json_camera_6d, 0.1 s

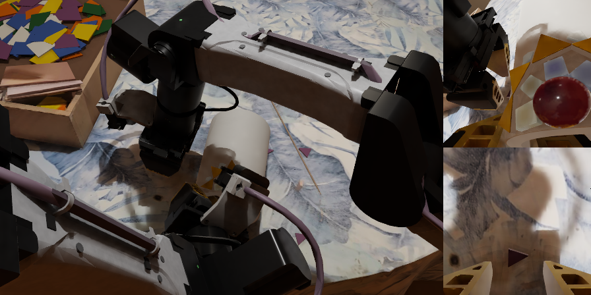R -85 10 638, -22 54 81, 28 -76 58, 39. L -31 64 556, -14 -55 82, 80 42 42, 14. Camera 546, 1 -61 -79
{"right": {"position": [-0.085, 0.010, 0.638], "rotation": [-0.936, -0.351, -0.017, 0.276, -0.763, 0.584], "gripper": 0.039}, "left": {"position": [-0.031, 0.064, 0.556], "rotation": [0.577, -0.720, -0.385, 0.805, 0.420, 0.419], "gripper": 0.014}}

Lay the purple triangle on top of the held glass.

{"right": {"position": [-0.082, 0.021, 0.652], "rotation": [-0.946, -0.325, 0.007, 0.266, -0.761, 0.592], "gripper": 0.039}, "left": {"position": [-0.030, 0.065, 0.557], "rotation": [0.584, -0.720, -0.375, 0.801, 0.436, 0.410], "gripper": 0.012}}
